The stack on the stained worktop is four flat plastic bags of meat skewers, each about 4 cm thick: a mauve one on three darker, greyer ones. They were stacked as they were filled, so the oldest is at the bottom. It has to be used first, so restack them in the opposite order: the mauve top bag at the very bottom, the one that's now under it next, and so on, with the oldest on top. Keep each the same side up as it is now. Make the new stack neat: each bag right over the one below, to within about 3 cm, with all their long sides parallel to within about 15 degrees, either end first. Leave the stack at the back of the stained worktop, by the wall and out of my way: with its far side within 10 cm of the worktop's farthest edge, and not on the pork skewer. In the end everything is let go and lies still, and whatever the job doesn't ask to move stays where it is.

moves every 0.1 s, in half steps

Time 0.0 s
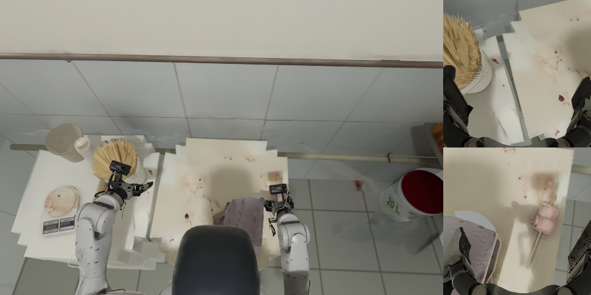C562 R561788345487560579599501515121e572781223 L419749349525555580596499471120e395761237

R498494496500498502460 L510504497500502498460
R499488492500498504460 L521510492498504496460
R496474478499494508460 L556526477497510492460e491494471
R493462463499490512460 L586540466495514487460e492496461
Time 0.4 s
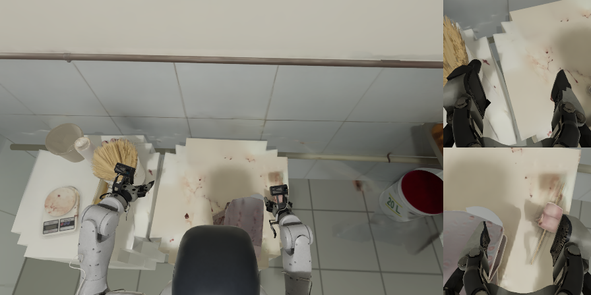C562 R559784342481560578598507519070e572781222 L427752346531554578594495467069e395762234

R496458457501490514460 L599552457491518487460
R496464457500488516460 L605552458491518485460
R494474455498488516460e527490472 L607550458492518483460
R496480455499490514467e533488467 L607550456492518483468
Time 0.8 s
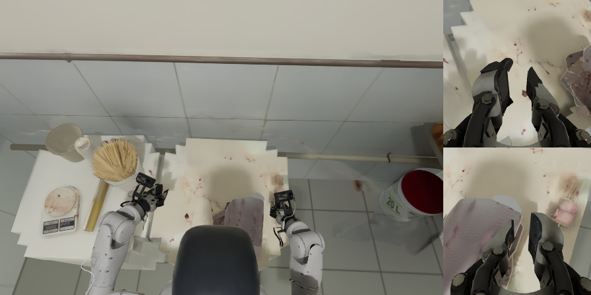C562 R557778334467556576595518527017e575780218 L445760339544555571589484457015e398764229

R498490456497490514483 L607550456494518483486e523514472
R496496455496488516500 L609550456494518483500e523512474
R496504455498488516500 L607552456491518485500
R494510453498490516500e523478446 L607550456492518483500
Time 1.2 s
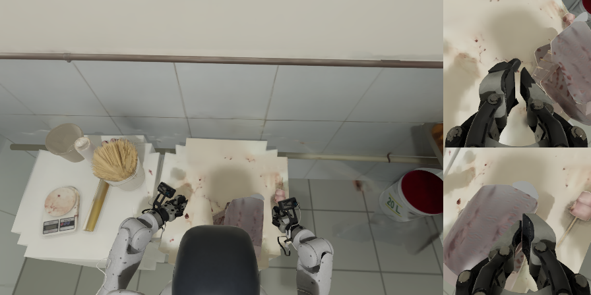C562 R555776325454553571589529536000e577778210 L467770331559552562580473447000e403767224

R494520453496490516500e526474442 L607550456492518483500
R495530451495488514500 L605552456492518483500
R496536455497488514500 L601548457491516485500
R496540459497490514500 L596548461491514485500
